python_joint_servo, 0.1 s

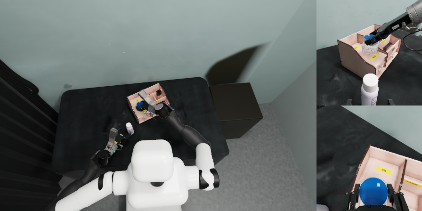R joints 45 14 -48 -83 42 51 -3, 551 109 169, 53 58 -61, 74 -67 0, 53. L joints 40 60 1 -129 -44 8 5, 364 214 130, 80 -41 -43, -46 -89 -1, 72. Camera -105 -3 1369, 47 -1 -88, -4 -100 0
right.servo_j([0.785, 0.237, -0.833, -1.457, 0.735, 0.891, -0.045])
right.gripper.move(0.053)
left.servo_j([0.702, 1.050, 0.017, -2.258, -0.771, 0.136, 0.095])
left.gripper.move(0.072)

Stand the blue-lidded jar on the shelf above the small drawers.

right.servo_j([0.799, 0.223, -0.851, -1.405, 0.725, 0.859, -0.031])
right.gripper.move(0.012)
left.servo_j([0.543, 1.007, 0.146, -2.207, -0.748, 0.180, 0.098])
